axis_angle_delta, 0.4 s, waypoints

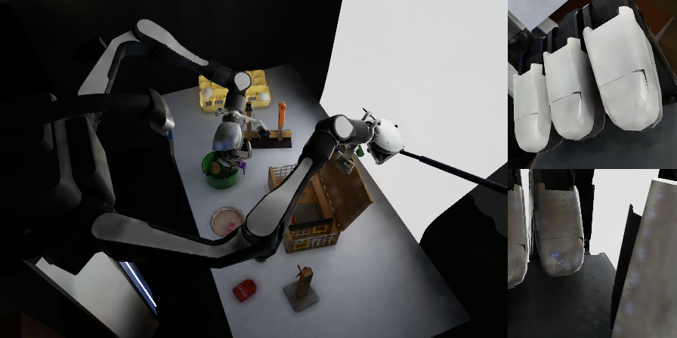R 633 -72 238, 11 63 -77, -97 25 7, 39, tips 33 104 70, 35 40 76, 22 72 5, 35 72 -11, 51 70 -24. L 343 115 103, -16 13 -98, -64 -77 0, 20, tips 37 -94 71, 37 -47 72, 19 -71 12, 34 -70 -2, 41 -78 -26. Camera 122 -570 1023, 22 56 -80, 93 -37 0

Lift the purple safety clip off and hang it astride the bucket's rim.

right position: 0.0 0.0 0.0; gripper: 3.6; thumb: 0.0 0.0 0.0; index: 0.0 0.0 0.0; ring: 0.0 0.0 0.0
left position: 0.0 0.0 -1.1; rotation: 0.65 0.75 -0.12 0.1; gripper: 0.3; thumb: 0.0 0.0 0.0
